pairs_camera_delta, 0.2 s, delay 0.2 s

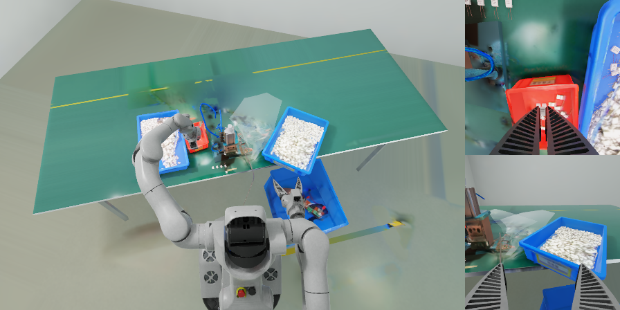R 284 135 1347, -6 -62 78, 100 -7 1, 119. L -224 -95 1564, 2 16 99, -97 25 -2, 8. Camera 1417, -1 -48 -87

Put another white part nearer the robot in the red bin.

L: position x=-3 y=+2 z=+69 rotation rx=+4.8 ry=-0.3 rz=-1.0 grip=-4
